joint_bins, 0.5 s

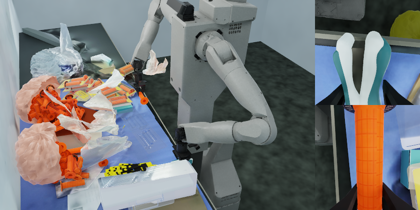R joints -38 -93 94 116 -13 -6 30, 238 -393 98, 2 37 -93, 100 -3 0, 28. L joints -15 67 -43 -124 -72 -26 60, 205 278 45, 0 0 -100, -10 99 0, 48. Torso joints -170. Base. Head 0 66. Camera 760 1454 1316, -27 -78 -56, -94 33 0

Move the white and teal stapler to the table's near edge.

138 147 138 100 133 141 112 46 129 122 124 138 120 124 122 204 128 128 128 128 128 128
